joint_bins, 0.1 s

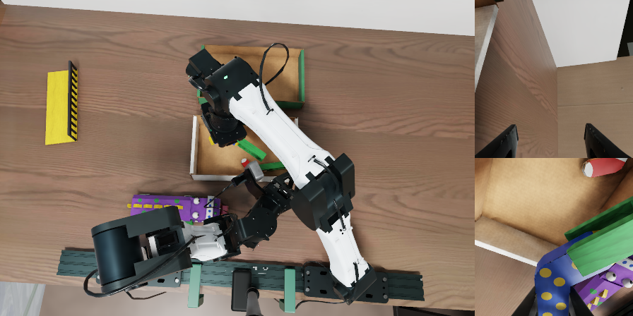R joints 44 130 130 -87 -8 104, 309 77 161, -6 15 -99, -87 -49 -2, 18. L joints -71 101 28 61 -34 -88, 231 -101 151, 81 -56 -16, 4 -22 98, 46. Camera 10 23 925, 31 1 -95, 6 -100 1

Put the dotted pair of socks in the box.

132 131 129 129 128 125 0 128 128 128 128 128 128 129
